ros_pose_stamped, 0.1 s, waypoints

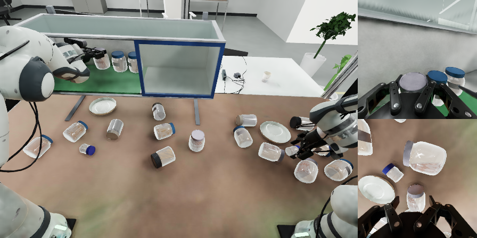R 367 -561 112, 16 29 -94, -91 41 -3, 88. L 870 515 378, 91 -39 -13, -39 -92 0, 71. Camera -144 34 822, 71 -1 -71, 2 -100 3
right_pose: {position: {x: 0.3669, y: -0.5612, z: 0.1120}, orientation: {x: -0.539, y: 0.825, z: 0.077, w: 0.150}}
right_gripper: {position: 0.0878}
left_pose: {position: {x: 0.8704, y: 0.5150, z: 0.3785}, orientation: {x: 0.738, y: -0.149, z: 0.645, w: 0.133}}
left_gripper: {position: 0.0715}

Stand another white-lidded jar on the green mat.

right_pose: {position: {x: 0.3669, y: -0.5609, z: 0.1119}, orientation: {x: -0.539, y: 0.825, z: 0.076, w: 0.153}}
left_pose: {position: {x: 0.8872, y: 0.5152, z: 0.3636}, orientation: {x: 0.738, y: -0.151, z: 0.644, w: 0.135}}
left_gripper: {position: 0.0617}
